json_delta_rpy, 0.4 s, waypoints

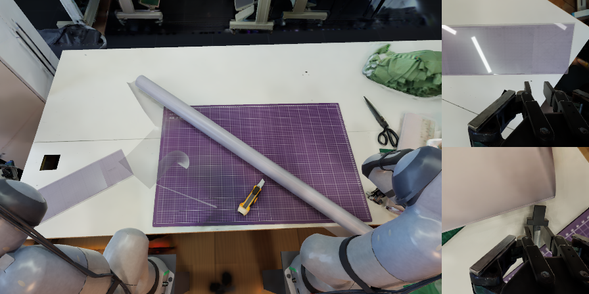R 283 -624 13, 0 0 -100, -71 71 0, 26. L 325 782 192, 0 -1 -100, -49 87 -1, 27. Camera 8 32 1056, 45 -1 -89, -3 -100 0

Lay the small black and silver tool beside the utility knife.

{"right": {"grip": 0.27}, "left": {"position": {"x": -0.4, "y": 0.6, "z": 2.3}, "rotation": {"roll": 0.1, "pitch": 0.0, "yaw": 0.0}}}
